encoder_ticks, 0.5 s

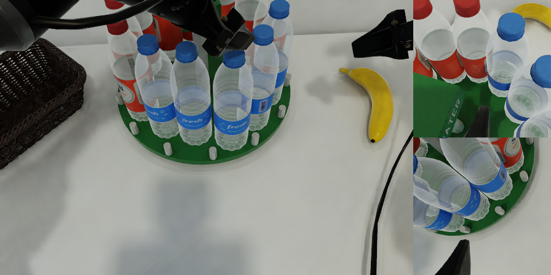R joints -13 84 -69 43 67 -46, 349 -225 251, 43 52 -73, 43 -83 -34, 100. L joints -34 98 -94 -23 49 36, 367 -6 288, 40 -59 -70, -85 -53 -5, 84. Camera -8 10 587, 54 3 -84, -1 -100 -4
1905,3000,1261,2532,2811,1527,100,1656,3163,981,1788,2601,2456,84

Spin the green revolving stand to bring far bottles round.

1905,3000,1261,2532,2811,1527,100,1591,3176,990,2171,2494,1945,84
